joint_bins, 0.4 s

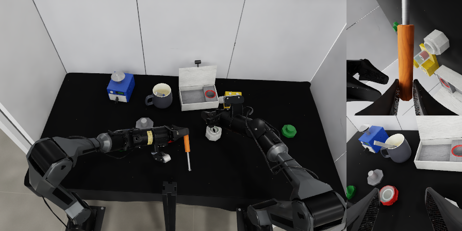R joints 17 66 -44 50 23 -37, 308 -140 204, 67 54 -51, 42 -84 -35, 54. L joints -43 88 -43 51 -31 89, 256 -45 156, 35 -88 -33, 43 46 -77, 15. Camera -243 -19 961, 58 1 -81, 2 -100 0

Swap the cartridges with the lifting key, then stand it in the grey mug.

114 109 143 140 173 122 142 136 137 119 158 100 125 21
